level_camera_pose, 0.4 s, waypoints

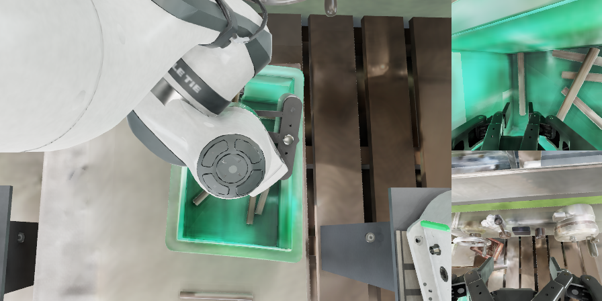R 486 342 345, -2 87 49, 100 4 -4, 89. L 49 756 204, 6 92 40, -10 40 -91, 33. Camera 809, 5 98 18, 100 -5 0
R622585336498587549600504496089 L512689301506592540490540409033

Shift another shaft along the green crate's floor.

L510686292505598517470518406033
